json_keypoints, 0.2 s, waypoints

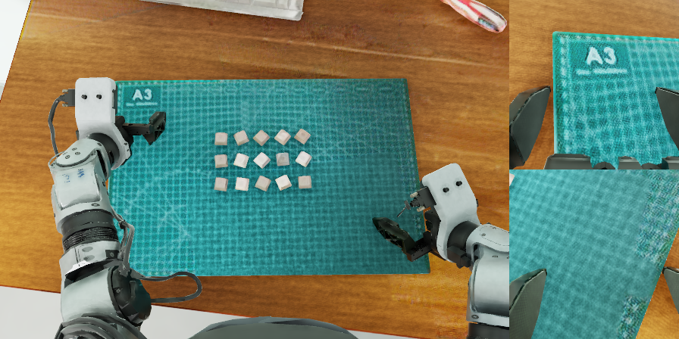R 278 -188 20, 51 43 -74, 43 -88 -22, 82. L 417 197 19, 72 -21 -66, -9 -97 21, 82. Camera 109 19 753, 30 0 -96, 1 -100 0
{"right": {"points": [217.0, -239.8, 109.2, 256.0, -143.1, 31.1, 300.2, -232.2, 9.2]}, "left": {"points": [330.3, 222.3, 98.0, 412.4, 147.5, 30.0, 421.8, 246.5, 8.4]}}

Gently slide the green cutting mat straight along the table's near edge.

{"right": {"points": [197.7, -234.2, 105.9, 234.1, -136.1, 28.1, 278.7, -224.4, 4.2]}, "left": {"points": [330.5, 215.0, 97.7, 410.9, 138.8, 29.1, 421.7, 237.6, 7.4]}}
